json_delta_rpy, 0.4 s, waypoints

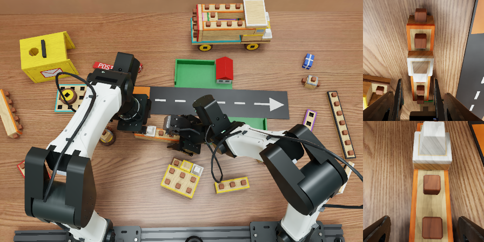R 285 58 25, 12 74 -66, 99 -16 0, 62. L 302 134 103, -4 -26 -96, 99 -17 0, 48. Camera 18 44 908, 34 -2 -94, -3 -100 1

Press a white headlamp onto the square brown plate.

{"right": {"position": {"x": 6.3, "y": 7.2, "z": -7.9}, "rotation": {"roll": -0.5, "pitch": 0.3, "yaw": -1.1}, "grip": 0.65}, "left": {"position": {"x": 0.2, "y": 0.1, "z": 0.2}, "rotation": {"roll": 0.1, "pitch": 0.0, "yaw": -0.1}}}
